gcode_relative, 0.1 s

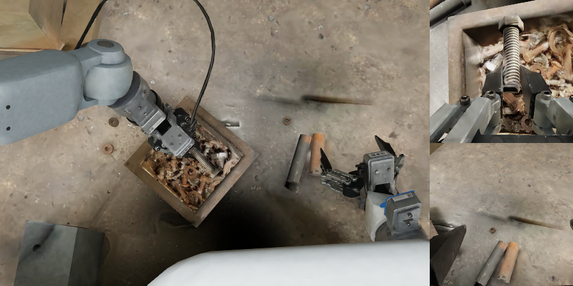R 311 -213 231, 81 13 -57, 16 -99 1, 101. L 328 63 125, -30 -47 -83, -66 73 -17, 17. Camera 106 40 1189, 22 -1 -98, -6 -100 0

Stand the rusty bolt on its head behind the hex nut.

T2 G91 G1 X1.0 Y-8.5 Z7.3 A0.1 B-3.8 C-1.4 S1.9
